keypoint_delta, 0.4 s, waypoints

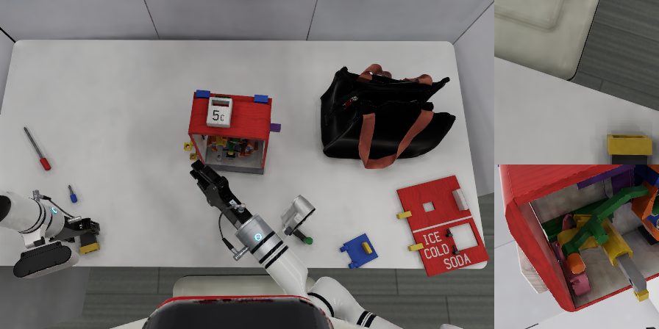R -95 680 165, -67 2 74, -22 95 -23, 24. L -374 830 57, 3 100 -8, -95 0 -30, 50. Camera 866, 0 97 25, 100 0 0

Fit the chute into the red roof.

R500500500501496501499504499 L502509494503501502494501499
